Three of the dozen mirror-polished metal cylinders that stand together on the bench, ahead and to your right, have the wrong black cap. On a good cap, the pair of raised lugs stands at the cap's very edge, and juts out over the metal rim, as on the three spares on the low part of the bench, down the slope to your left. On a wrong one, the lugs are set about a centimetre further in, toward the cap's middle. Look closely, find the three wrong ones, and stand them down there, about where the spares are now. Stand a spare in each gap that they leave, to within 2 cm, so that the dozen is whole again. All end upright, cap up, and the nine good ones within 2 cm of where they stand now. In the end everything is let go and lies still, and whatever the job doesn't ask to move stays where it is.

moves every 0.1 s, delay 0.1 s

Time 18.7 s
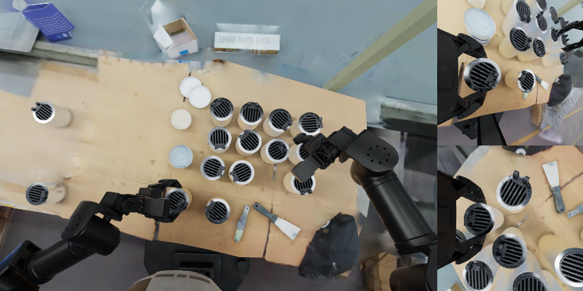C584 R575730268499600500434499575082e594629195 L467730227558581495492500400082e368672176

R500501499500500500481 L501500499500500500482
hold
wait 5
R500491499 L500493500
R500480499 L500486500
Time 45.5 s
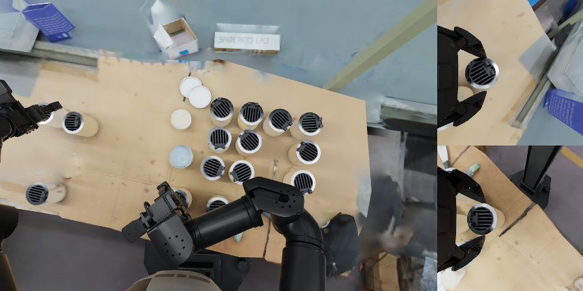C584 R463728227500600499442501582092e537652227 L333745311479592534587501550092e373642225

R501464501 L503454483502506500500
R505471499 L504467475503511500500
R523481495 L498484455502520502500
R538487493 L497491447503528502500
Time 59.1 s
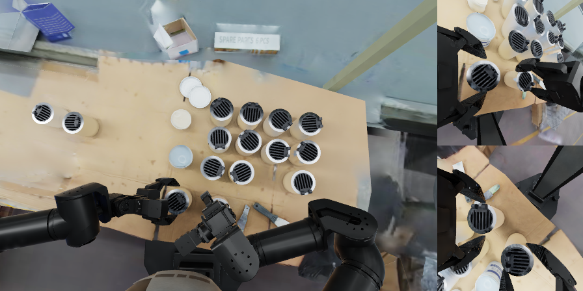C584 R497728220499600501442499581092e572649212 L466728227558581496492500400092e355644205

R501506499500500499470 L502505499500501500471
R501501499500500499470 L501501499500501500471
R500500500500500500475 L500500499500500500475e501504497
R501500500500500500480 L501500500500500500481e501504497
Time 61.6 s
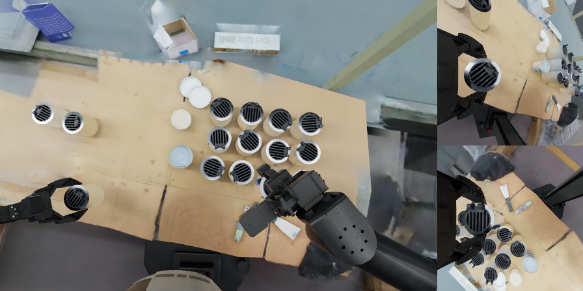C584 R538689242499600500441499581083e600618184 L383725233556581518530500405082e338605169

R514539506 L428508503499480501490
R509549502 L428509503499480501490
R503556498 L432516503500483501490
R501557497 L435523502500486500490
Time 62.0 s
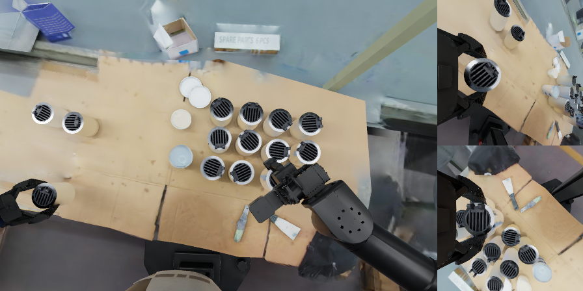C584 R543704246499600502442498582083e600621183 L354727235549581533555501416082e339606169

R500553497 L452535501499492500490
R501548497 L465544500499497501490
R501535498 L486541500
R501525498e496515502 L495533499
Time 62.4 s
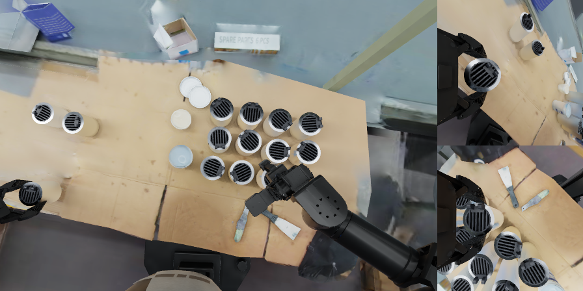C584 R543724245499600501442499582083e598627186 L337741236545581537563500422082e339620174

R500514500e497512501 L500519500
R500508501 L500510501
R500503502500500500514 L499504502501499500514
R500501503500500500510 L499502502500499500511
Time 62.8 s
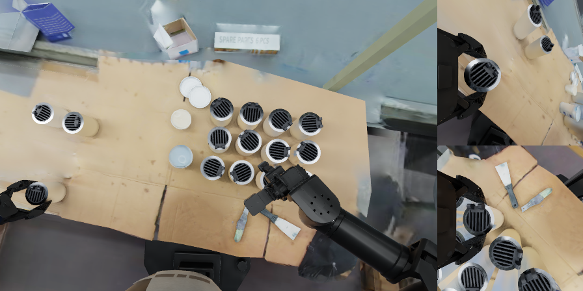C584 R543730244500600500442500582083e597630187 L337748235545581537563500422083e340628178

R500500502500500500508 L500501501500500500509
R500500502500500500505 L501501501500500500505
hold
hold
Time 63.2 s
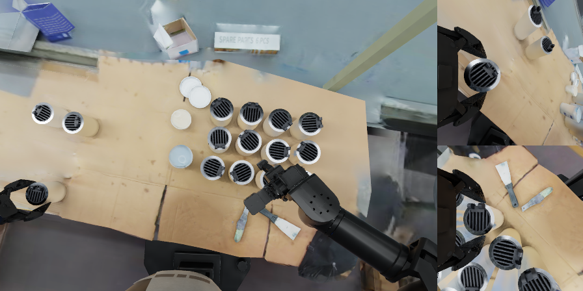C584 R543730244500600500442500581092e597631187 L336748235545581537563500423092e340628178

hold
hold
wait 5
R500490500 L497488498
R500480500 L495477496
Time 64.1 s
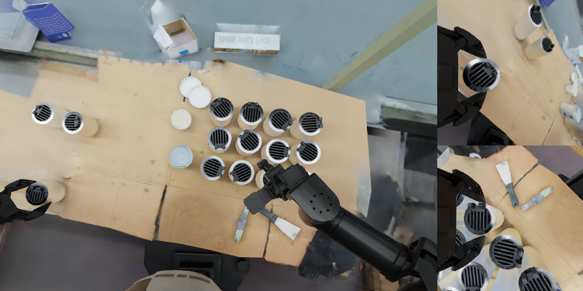C584 R543729245500600499442500581092e597630187 L337748235545581537563500422092e340626177

R501461501 L487456493
R501449501 L486443490
R500454504 L486449493
R500466504 L490462495
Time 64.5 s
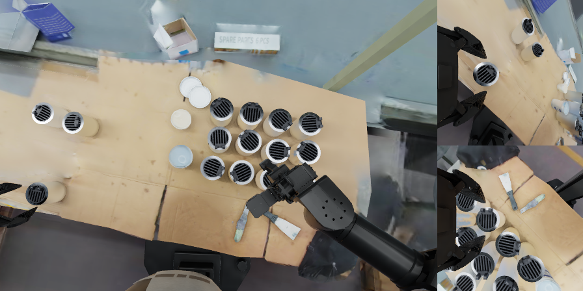C584 R543715244500600499442501581092e599626185 L333732232545581537563500423092e338614172

R501484501 L497481497
R501494501 L497493499
hold
hold
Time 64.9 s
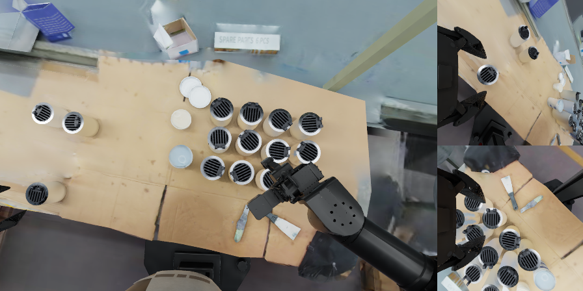C584 R543708245499600500442500581092e600623184 L331725232545581537563500423092e338608169

hold
hold
hold
hold
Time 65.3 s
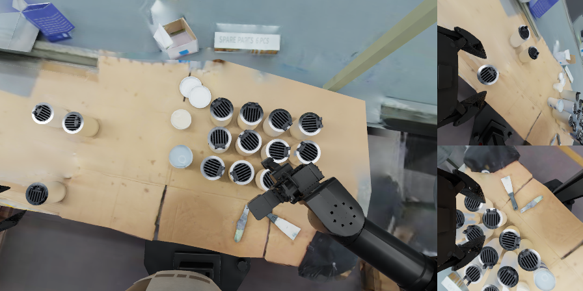C584 R543708245499600500442500581092e600623184 L331725231545581537563500423092e338608169

hold
hold
hold
hold
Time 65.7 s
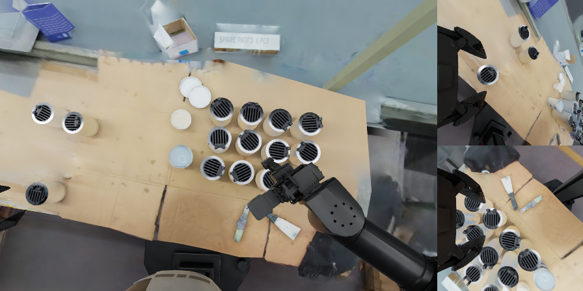C584 R543708245499600500442500581092e600623183 L331725232545581537563500423092e338608169

hold
hold
hold
hold
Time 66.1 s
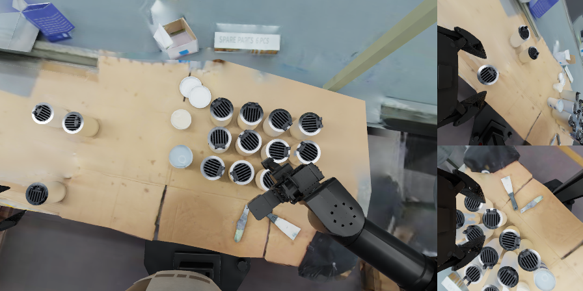C584 R543708245499600500442500581092e600623183 L331725232545581537563500423092e338608169

done
